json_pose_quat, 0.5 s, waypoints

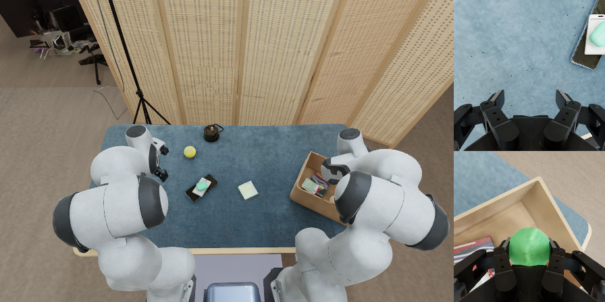R 404 -525 156, -11 -37 -92, -83 -48 29, 50. L 419 352 145, -1 0 -100, -46 -89 0, 78. Camera -136 39 1189, 56 -1 -83, 1 -100 2
{"right": {"position": [0.404, -0.525, 0.156], "rotation": [0.190, 0.861, -0.471, 0.040], "gripper": 0.050}, "left": {"position": [0.419, 0.352, 0.145], "rotation": [0.001, 0.971, -0.238, -0.003], "gripper": 0.078}}

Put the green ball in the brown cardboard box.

{"right": {"position": [0.417, -0.541, 0.089], "rotation": [0.184, 0.859, -0.475, 0.054], "gripper": 0.010}}
